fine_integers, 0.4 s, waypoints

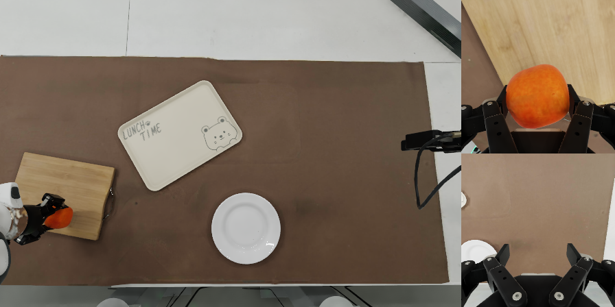R 541 -409 371, 7 3 -100, -5 -100 -3, 88. L 377 505 89, -3 -1 -100, 87 -49 -2, 65. Camera 448 0 872, 16 -2 -99, 0 -100 2
54092,-40898,37116,-31116,860,-1039,8777,37667,50459,8923,-27068,-15837,455,6545

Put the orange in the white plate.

54092,-40896,37119,-31116,860,-1040,8780,36801,33359,11829,-28955,-12258,-20,2484
